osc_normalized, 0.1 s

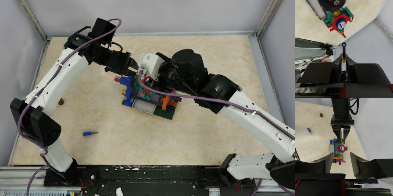R 264 -30 326, 56 71 -44, 82 -37 44, 60. L 316 23 276, 18 -58 -79, 80 -38 46, 9. Camera -167 -35 953, 49 4 -87, 1 -100 -4

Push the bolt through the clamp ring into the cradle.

[0.000, 0.000, 0.000, 0.000, 0.000, 0.000, -0.38, 0.000, 0.000, 0.000, 0.000, -0.005, 0.002, 1.00]
